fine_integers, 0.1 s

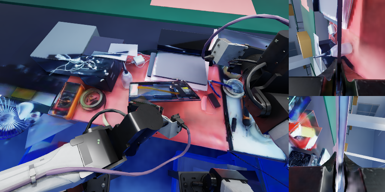R 352 -351 281, 88 -40 -26, 24 -11 97, 8. L 261 3 159, 79 -37 -48, -52 1 -86, 7. Camera 61 -2 558, 47 0 -88, 0 -100 0
35212,-35082,28074,16059,10334,7886,758,26053,348,15906,-14799,18564,-12592,654

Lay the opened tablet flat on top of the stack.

35239,-35093,28069,16062,10322,7879,0,30567,-4659,18977,-11864,20227,-14668,0
